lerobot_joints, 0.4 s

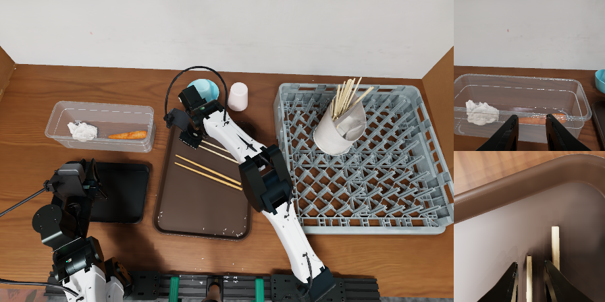R joints 36 147 128 -49 -11 -29, 453 110 27, 16 37 -92, 92 -40 0, 17. L joints 30 33 10 17 28 2, 271 323 217, 99 6 -9, 6 -100 0, 19. Camera 8 -4 869, 43 -2 -90, 2 -100 3
{"right_j1.pos": 36.4, "right_j2.pos": 147.4, "right_j3.pos": 127.7, "right_j4.pos": -49.3, "right_j5.pos": -11.5, "right_j6.pos": -28.7, "right_grip.pos": 18, "left_j1.pos": 29.5, "left_j2.pos": 32.8, "left_j3.pos": 9.6, "left_j4.pos": 17.0, "left_j5.pos": 27.6, "left_j6.pos": 1.6, "left_grip.pos": 21}

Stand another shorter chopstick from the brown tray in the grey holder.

{"right_j1.pos": 36.5, "right_j2.pos": 149.3, "right_j3.pos": 127.7, "right_j4.pos": -49.3, "right_j5.pos": -11.5, "right_j6.pos": -28.7, "right_grip.pos": 19, "left_j1.pos": 29.5, "left_j2.pos": 32.8, "left_j3.pos": 9.6, "left_j4.pos": 17.0, "left_j5.pos": 27.6, "left_j6.pos": 1.6, "left_grip.pos": 21}
